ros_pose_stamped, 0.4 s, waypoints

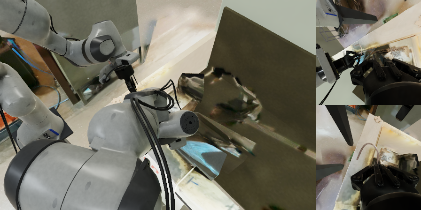R 380 -81 103, 6 48 -88, 92 30 23, 5. L 383 67 167, -4 -55 -83, 41 75 -52, 24. Camera 98 -395 972, 35 39 -85, 74 -67 -1
right_pose: {position: {x: 0.3803, y: -0.0809, z: 0.1035}, orientation: {x: -0.547, y: -0.800, z: -0.222, w: 0.112}}
right_gripper: {position: 0.0054}
left_pose: {position: {x: 0.3830, y: 0.0671, z: 0.1671}, orientation: {x: 0.206, y: 0.935, z: -0.286, w: 0.040}}
left_gripper: {position: 0.0241}

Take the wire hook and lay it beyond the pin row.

right_pose: {position: {x: 0.3684, y: -0.1823, z: 0.0728}, orientation: {x: -0.568, y: -0.822, z: -0.028, w: 0.015}}
right_gripper: {position: 0.0002}
left_pose: {position: {x: 0.4843, y: 0.0670, z: 0.1024}, orientation: {x: 0.364, y: 0.923, z: -0.129, w: 0.009}}
left_gripper: {position: 0.0240}
